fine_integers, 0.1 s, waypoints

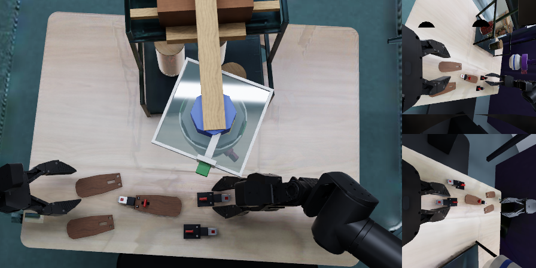R 255 15 22, -8 64 -77, 99 11 -1, 37. L 260 351 59, 18 -69 -70, -97 -26 1, 64. Camera 167 53 1206, 20 1 -98, 6 -100 0
25482,1501,2236,-17069,-18919,-6109,3685,26038,35079,5921,20044,-15295,8395,6362

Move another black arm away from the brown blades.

25551,1983,1973,-17016,-18959,-6220,1846,26002,35087,5901,19979,-15392,8387,6442
